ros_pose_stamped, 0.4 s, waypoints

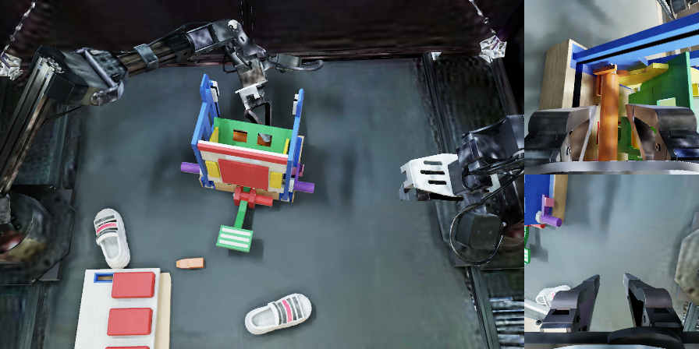R 2 -273 183, 0 29 -96, 4 -96 -29, 29. L 177 -30 81, -78 -34 -52, -58 8 81, 28. Camera -231 -17 837, 39 0 -92, -3 -100 -1
right_pose: {position: {x: 0.0024, y: -0.2733, z: 0.1831}, orientation: {x: -0.989, y: -0.018, z: -0.004, w: 0.149}}
right_gripper: {position: 0.0290}
left_pose: {position: {x: 0.1765, y: -0.0299, z: 0.0807}, orientation: {x: 0.646, y: -0.586, z: -0.201, w: 0.445}}
left_gripper: {position: 0.0279}

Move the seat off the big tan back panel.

right_pose: {position: {x: 0.0025, y: -0.2732, z: 0.1833}, orientation: {x: -0.989, y: -0.018, z: -0.004, w: 0.149}}
right_gripper: {position: 0.0296}
left_pose: {position: {x: 0.2235, y: -0.0317, z: 0.1778}, orientation: {x: 0.700, y: -0.534, z: -0.120, w: 0.458}}
left_gripper: {position: 0.0280}
